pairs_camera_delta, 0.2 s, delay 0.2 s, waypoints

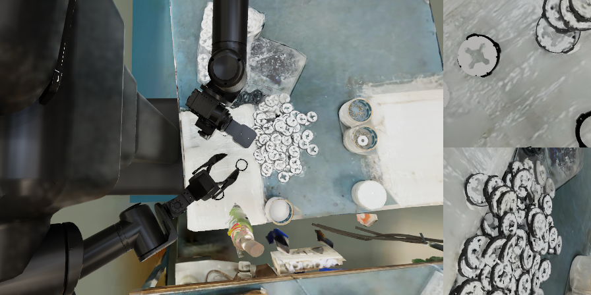R 27 52 788, 67 -50 55, 63 77 -7, 52. L -27 -66 782, 0 9 100, -56 82 -8, 48. Camera 837, 0 -9 -100

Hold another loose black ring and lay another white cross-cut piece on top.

R: position x=+9 y=+16 z=+0 rotation rx=+0.0 ry=+0.6 rz=+2.9 grip=+1 | L: position x=-15 y=+5 z=+4 rotation rx=-0.6 ry=+0.2 rz=+0.8 grip=-1
